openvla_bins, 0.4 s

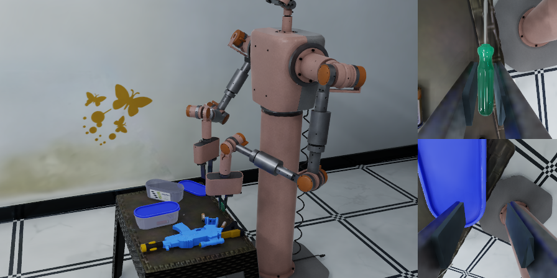R -10 159 2097, 0 94 34, 65 -26 71, 37. L 56 273 1898, -4 82 57, 99 -5 13, 14. Camera 941, 0 -94 -34

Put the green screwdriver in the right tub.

128 128 128 128 128 128 119 129 127 128 128 128 128 19
